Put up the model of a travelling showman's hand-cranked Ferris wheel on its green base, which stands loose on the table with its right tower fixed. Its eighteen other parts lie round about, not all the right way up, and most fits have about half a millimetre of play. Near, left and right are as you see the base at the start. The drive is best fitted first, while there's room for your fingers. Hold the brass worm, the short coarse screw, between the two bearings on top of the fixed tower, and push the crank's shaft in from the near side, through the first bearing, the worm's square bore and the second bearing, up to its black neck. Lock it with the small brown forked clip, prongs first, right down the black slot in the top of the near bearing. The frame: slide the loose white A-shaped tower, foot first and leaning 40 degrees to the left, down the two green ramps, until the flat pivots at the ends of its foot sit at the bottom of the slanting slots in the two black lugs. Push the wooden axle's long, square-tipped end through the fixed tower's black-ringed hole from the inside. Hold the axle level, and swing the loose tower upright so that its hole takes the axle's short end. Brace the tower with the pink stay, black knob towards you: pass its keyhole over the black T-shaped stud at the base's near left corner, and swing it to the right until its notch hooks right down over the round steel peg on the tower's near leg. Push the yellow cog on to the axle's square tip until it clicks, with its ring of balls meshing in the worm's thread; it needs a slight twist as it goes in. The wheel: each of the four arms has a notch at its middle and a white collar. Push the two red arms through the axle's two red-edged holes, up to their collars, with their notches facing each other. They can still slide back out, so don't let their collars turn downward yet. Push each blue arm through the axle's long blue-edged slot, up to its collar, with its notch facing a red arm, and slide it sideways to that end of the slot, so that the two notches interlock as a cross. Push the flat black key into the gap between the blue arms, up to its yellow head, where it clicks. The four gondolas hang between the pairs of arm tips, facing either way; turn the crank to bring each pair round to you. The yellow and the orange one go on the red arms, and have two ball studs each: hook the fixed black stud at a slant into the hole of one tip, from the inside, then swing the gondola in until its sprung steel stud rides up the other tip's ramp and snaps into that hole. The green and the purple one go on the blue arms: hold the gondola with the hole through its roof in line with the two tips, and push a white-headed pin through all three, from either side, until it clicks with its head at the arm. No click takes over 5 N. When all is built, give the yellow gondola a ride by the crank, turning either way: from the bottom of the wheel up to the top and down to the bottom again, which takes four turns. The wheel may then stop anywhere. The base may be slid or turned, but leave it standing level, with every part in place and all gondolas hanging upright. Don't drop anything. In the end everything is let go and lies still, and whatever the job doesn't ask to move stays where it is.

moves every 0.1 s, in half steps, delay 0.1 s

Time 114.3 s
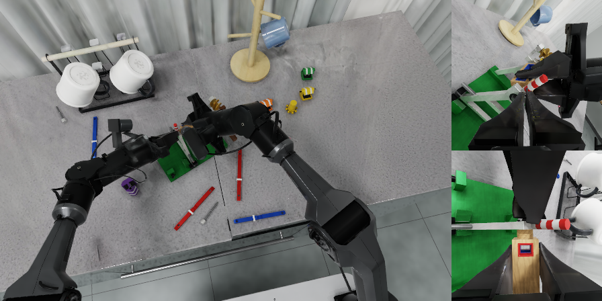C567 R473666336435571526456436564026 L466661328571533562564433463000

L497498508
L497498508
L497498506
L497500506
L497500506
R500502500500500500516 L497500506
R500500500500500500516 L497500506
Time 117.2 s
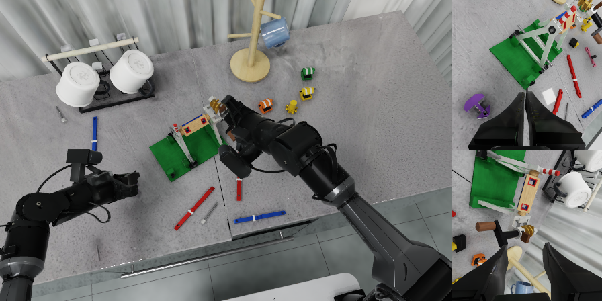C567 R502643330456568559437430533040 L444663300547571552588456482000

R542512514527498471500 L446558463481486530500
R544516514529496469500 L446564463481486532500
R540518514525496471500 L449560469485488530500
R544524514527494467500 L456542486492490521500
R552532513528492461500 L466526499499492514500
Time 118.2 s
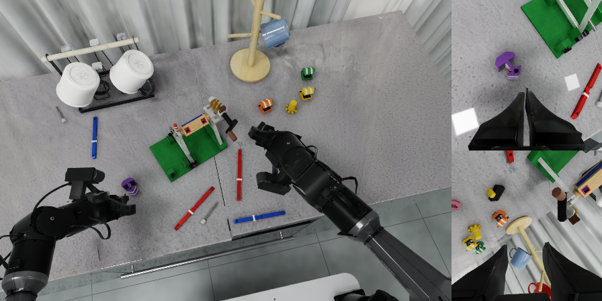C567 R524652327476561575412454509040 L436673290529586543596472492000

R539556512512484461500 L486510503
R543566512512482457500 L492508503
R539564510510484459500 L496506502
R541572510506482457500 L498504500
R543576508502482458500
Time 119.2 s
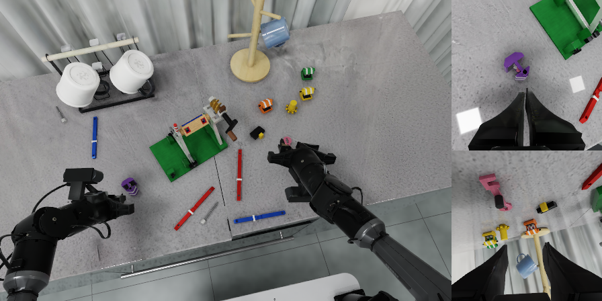C567 R538669327484562577402484493040 L434675291525586544597475494000

R523566506493488471500
R520562504493488473500
R518556504494490475500
R518556504494490475500
R518554504494490475500
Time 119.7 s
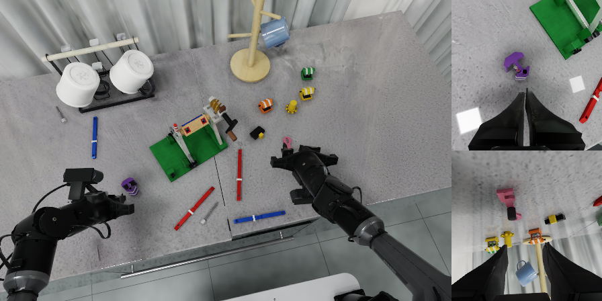C567 R541674326486564575401490490040 L434675291525586544597475494000

R518554504492490477500
R518552504492492477500
R516548502492492479500
R514546503494494480500
R512542503494494480500
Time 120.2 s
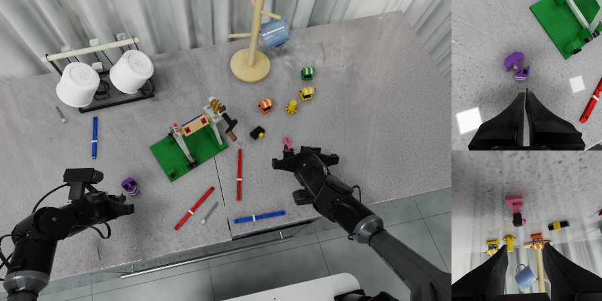C567 R542677326486565575401494487040 L434675291525586544597475494000

R510542503494494482500
R510540503494494482500
R510540503494494482500
R510532501495496486500
R508518501497498492500
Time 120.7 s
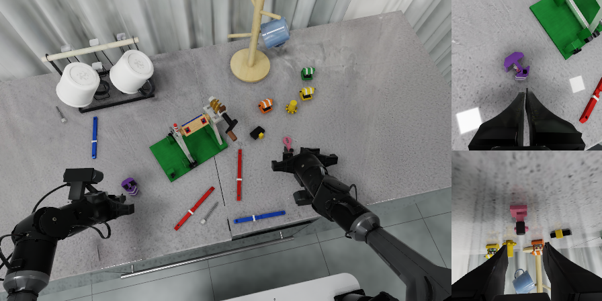C567 R543680327488567573401498485040 L434675291525586544597475494000

R506508501
R504502500
hold
hold
R500508504498500500487
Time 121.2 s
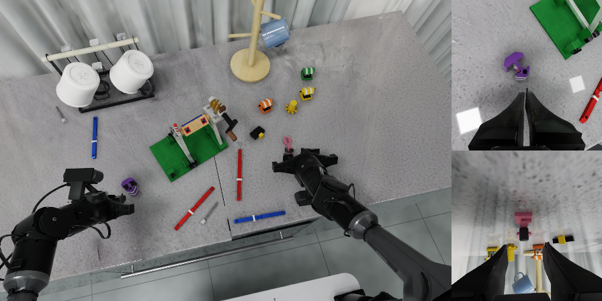C567 R544682327489568573401500484040 L434675291525586544597475494000

R501514506498500500487
R501516508498500500493
R499514508
R497512510
R497512510
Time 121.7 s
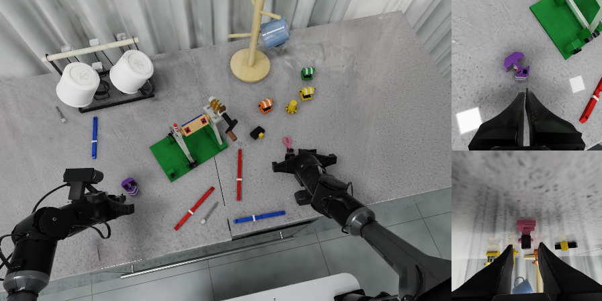C567 R544685328489569572401501484028 L434675291525586544597475494000

R499512510
R499506508
R501500506
R502498504
R502496502
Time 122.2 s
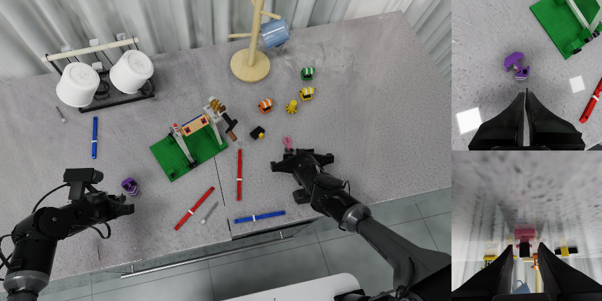C567 R543687329488569572401501483028 L434675291525586544597475494000

R502496502
R502496502
R502496502
R502496502
R502496502
R502496502
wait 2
R500496502502502502500
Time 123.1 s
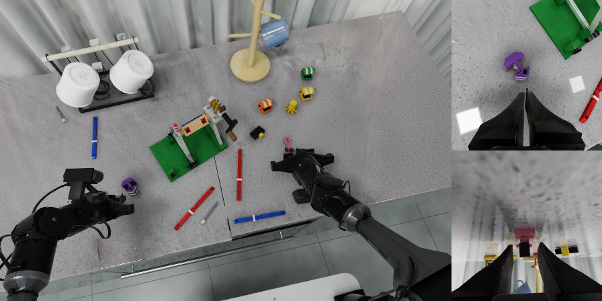C567 R543687329488569572401500484028 L434675291525586544597475494000

R502494504
R502496502
R500496502
hold
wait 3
R502498500502500498472
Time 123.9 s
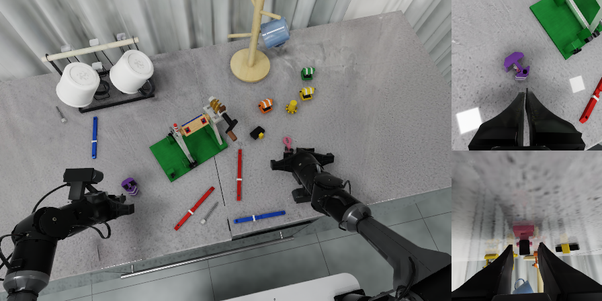C567 R543687330488568572401499485028 L434675291525586544597475494000

R502500500502500498472
R502500500502502500487
R500500498500502500490
R500502498500500500490
R500502498500500498490
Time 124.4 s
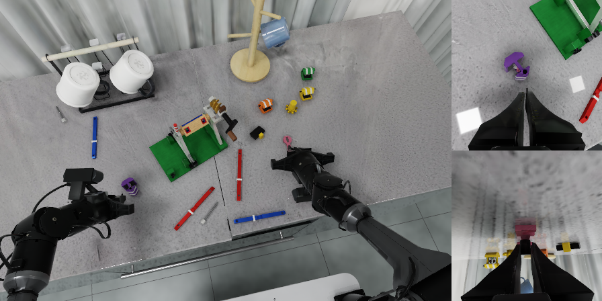C567 R543686330488567573401499485011 L434675291525586544597475494000

hold
hold
hold
hold
R501484488
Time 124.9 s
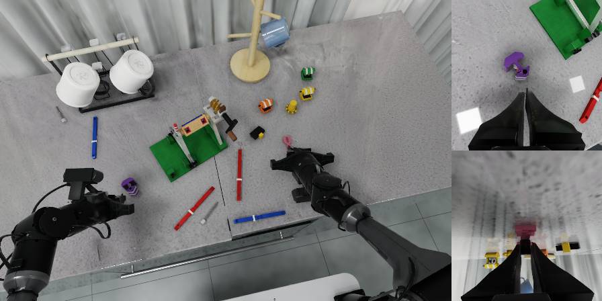C567 R543686330489567573401499485011 L434675291525586544597475494000

R502464476
R495454472499504508490
R490456475500508516490
R474462480499512528490
R460462486498514538490
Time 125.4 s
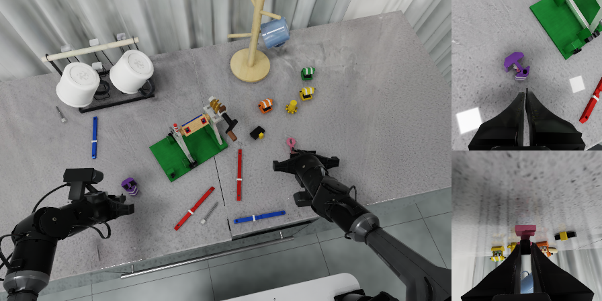C567 R544680325490568573401496491011 L434675291525586544597475494000

R455466488496518545490
R451466493497520549490
R451466495497520549490
R449464497497518549490
R449464497495518549490
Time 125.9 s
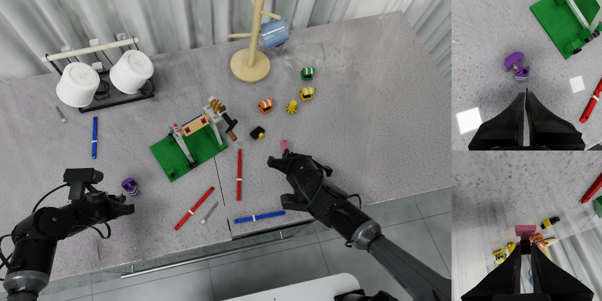C567 R538675322484568572405471507011 L434675291525586544597475494000

R449464495493518549490
R449466495493518549490
R447466495493518551490
R445466497493518551490
R445466497493518551490
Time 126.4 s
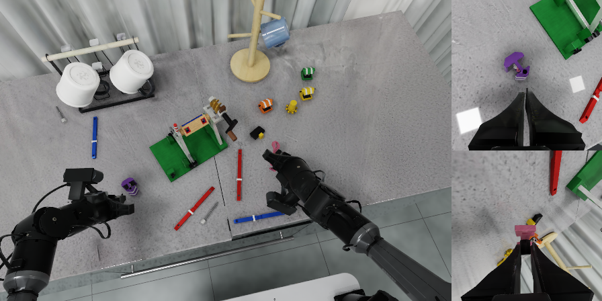C567 R531672320478568570418448524011 L434675291525586544597475494000

R443464497491518551490
R443466497491518551490
R443466497489518551490
R443468497487518552490
R443470497487518552490
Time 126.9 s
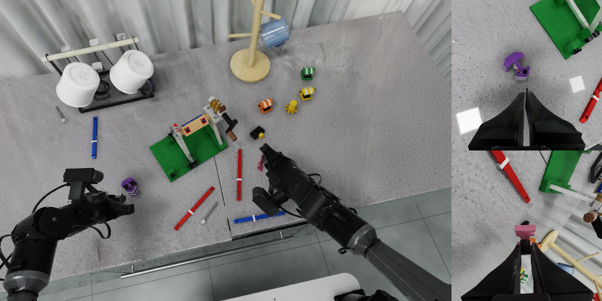C567 R524669318471568568440432542011 L434675291525586544597475494000

R443472497487518550490
R443476497485518550490
R442476500485518550490
R442478500483518550490
R440476500483518550490
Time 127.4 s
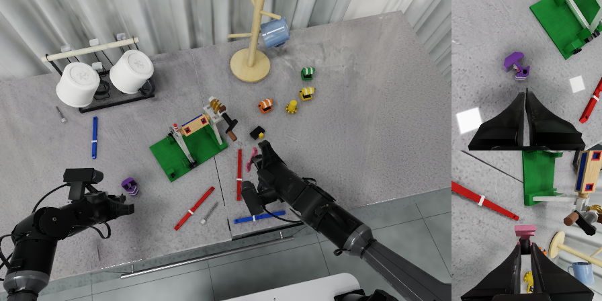C567 R517667315464568564466427559011 L434675291525586544597475494000

R440476500483520550490
R440476500481520550490
R442476502481520550490
R442476502481520550490
R442476502479522548490
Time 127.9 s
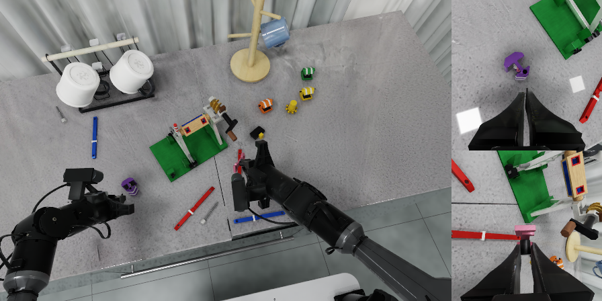C567 R509668313457569558493433574011 L434675291525586544597475494000

R442476502481522548490
R442476502479524548490
R442476502479524548490
R440476504479524548490
R442476504479524548490
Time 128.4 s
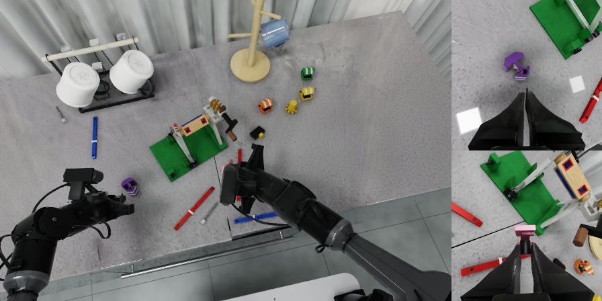C567 R502669310452570553519449584011 L434675291525586544597475494000

R442476504477524548490
R442476504477524548490
R440474506476526547490
R442474506476526547490
R442474508476528547490
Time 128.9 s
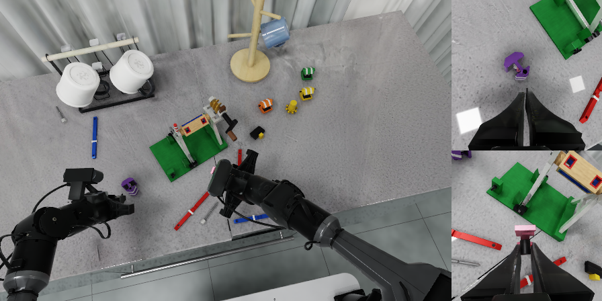C567 R495671307447571546541473587011 L434675291525586544597475494000

R444478507474528545490
R442478508474528545490
R442478508474530545490
R444478507474530543490
R445478509474530543490
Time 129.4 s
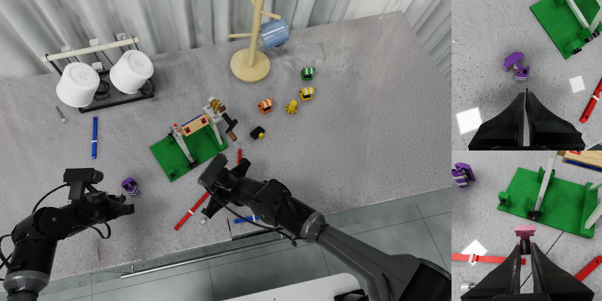C567 R487675305443572540558501581011 L434675291525586544597475494000

R445476509474532543490
R445478509474532543490
R445478509474534543490
R445478513474532541490
R455474516483526534490
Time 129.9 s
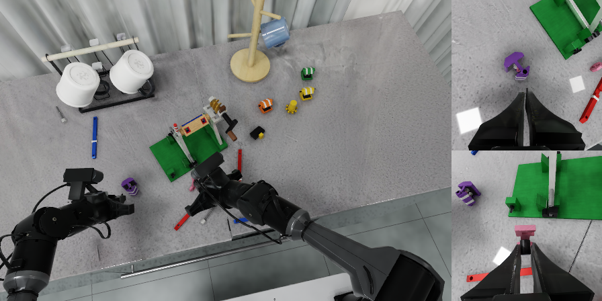C567 R480679302440572534570528566011 L434675291525586544597475494000

R460476520487522529490
R462480520488520525490
R464480522490520525490
R468480523494516521490
R472480527500512518490
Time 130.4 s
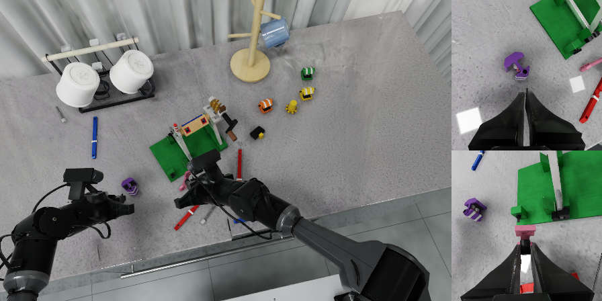C567 R475679303437570533574542553011 L434675291525586544597475494000

R475480529502510516490
R477478528503508514490
R480480526503508512490
R486480523503508512490
R490480519503508512490
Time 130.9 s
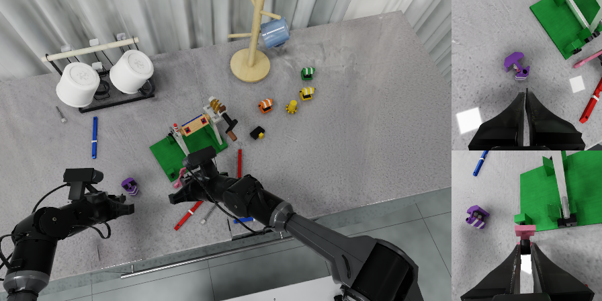C567 R471679304436569533574544551011 L434675291525586544597475494000

R492480519505508512490
R492480519505508512490
R492480519505508512490
R494480517505506510490
R495482515505504510490
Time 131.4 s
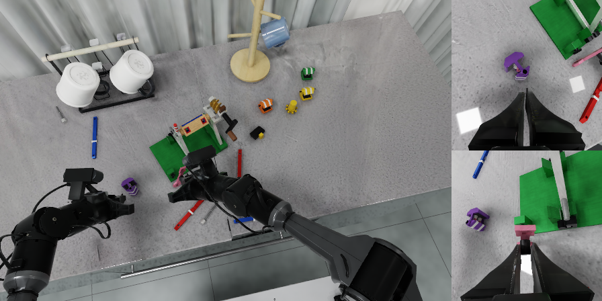C567 R471679305435569533574545550011 L434675291525586544597475494000

R497482510505504508490
R497484508505502506490
R500488504
R500490502
R500492500
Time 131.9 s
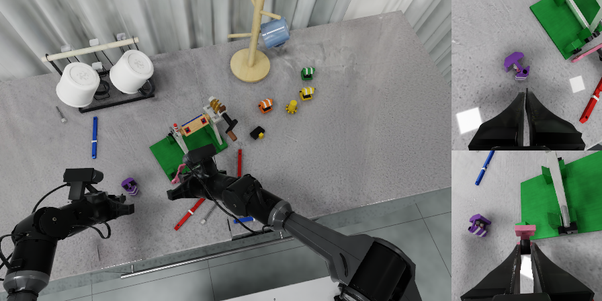C567 R470678307434566536573546550011 L434675291525586544597475494000

R500494500
R500494500
R500494500
R500494500
R500496500
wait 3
R500498504
R501494508502500502490
R499494506
R498496504
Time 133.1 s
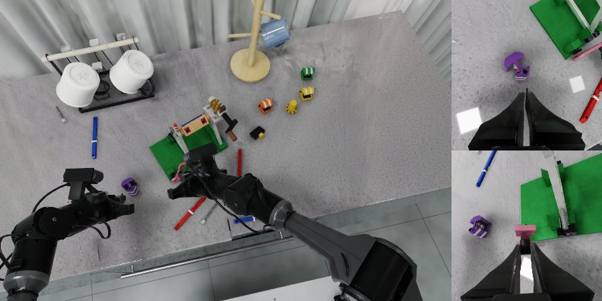C567 R471677307434566536573546550011 L434675291525586544597475494000

R498496502
hold
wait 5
R498496500
R498496500
hold
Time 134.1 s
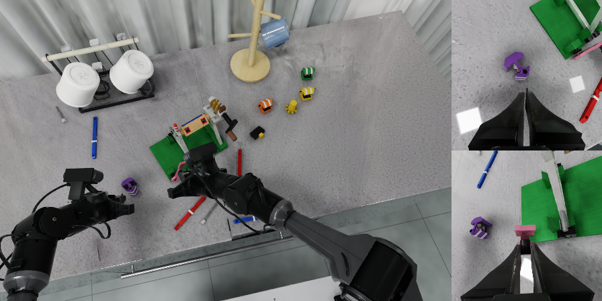C567 R470677308433565536573547550011 L434675291525586544597475494000

R496500502
R494500505
R495502509
R495506509
R493506511
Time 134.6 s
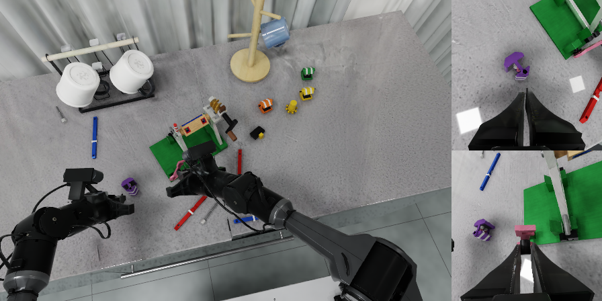C567 R470676308433564536572547551011 L434675291525586544597475494000

R493506515
R493506515
R495506515
R497504514
R497504514
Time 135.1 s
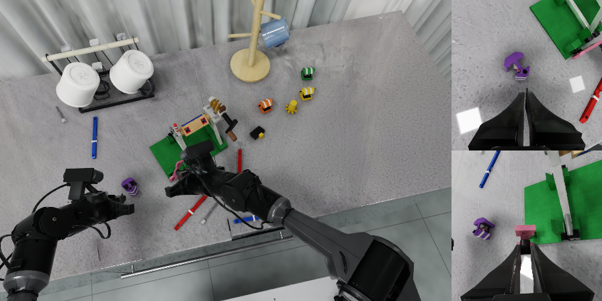C567 R469676308433566535572547551011 L434675291525586544597475494000

R497504514
R497504514
R497504514
R497502514
R499502508
R498502502500500500490
R500502498
R501502494
R506504495500502500490
R508508497500504502490
R504508502
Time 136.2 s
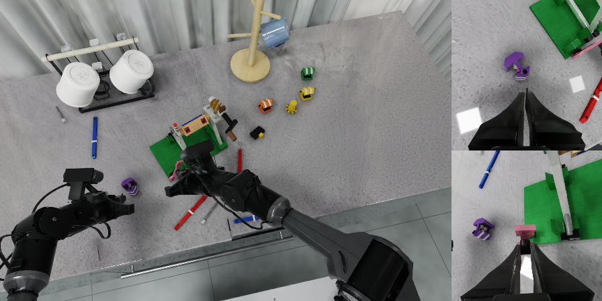C567 R469676308433566535573547550011 L434675291525586544597475494000

R500506504
R498504504
R495504509
R495504507
R498504502
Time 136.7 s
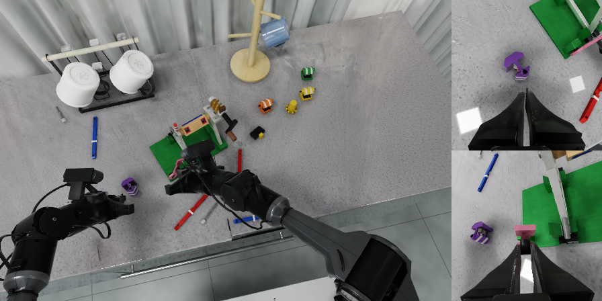C567 R469677310433564537573547550011 L434675291525586544597475494000

R500504498
R502504498
R502504498
R502504496
R502504498
R502504498
R502504498
R502504498
R502502498
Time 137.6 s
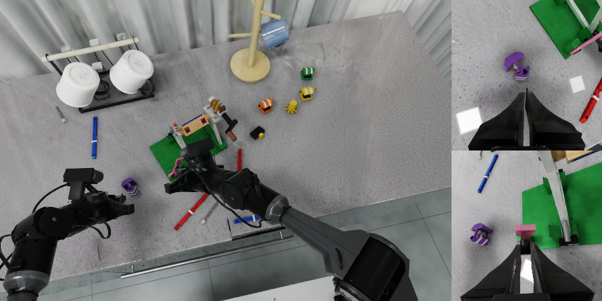C567 R469677310433565536573547550011 L434675291525586544597475494000

R502504498
hold
R504504504
R507504507
R507504507
R507504507
R507504507
R507504507
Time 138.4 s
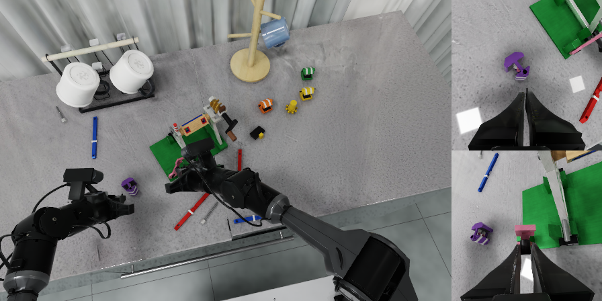C567 R469677310432565536572548550011 L434675291525586544597475494000

R507504507
R507504507
R505504506
R505504506
R505504506
R505504506
R505502506
R505502506
R500500500500500500514
R495498494498500500505
R498502496
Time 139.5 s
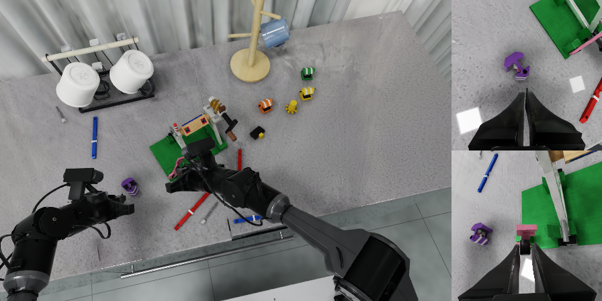C567 R469677311433565536572548550017 L434675291525586544597475494000

R497506492500498500500
R502510496
R506514497502500500500
R508518499
R512522503
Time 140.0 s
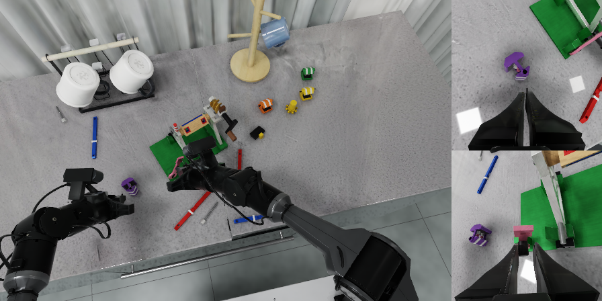C567 R469677311432564536572548551017 L434675291525586544597475494000

R515526505
R517530504
R515530505
R517534504497502494500
R519538506497502494500
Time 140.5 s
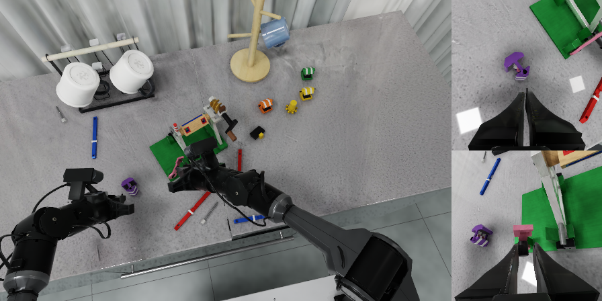C567 R469677311430562537570549552017 L434675291525586544597475494000

R519544506497502494500
R521550508497502492500
R521548508495504492500
R521548506495504492500
R521548506495504492500
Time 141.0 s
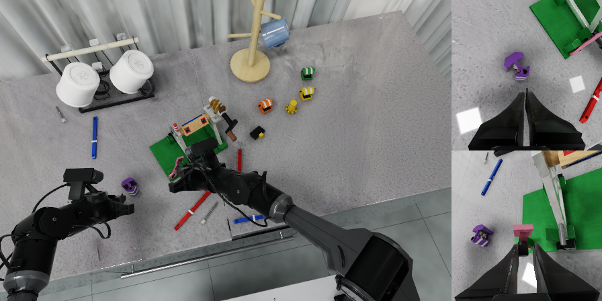C567 R469677311429560537569549553017 L434675291525586544597475494000

R521548506495504490500
R521548506495504490500
R521548506493504491500
R521546506495504490500
R521546506495504490500
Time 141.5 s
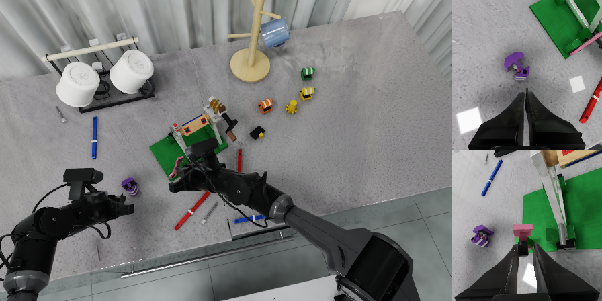C567 R469677311429560537569550552017 L434675291525586544597475494000

R521546506495504490500
R506518499498500496509
R491488493500498502509
R493490489498498500505
R492494483496500498500
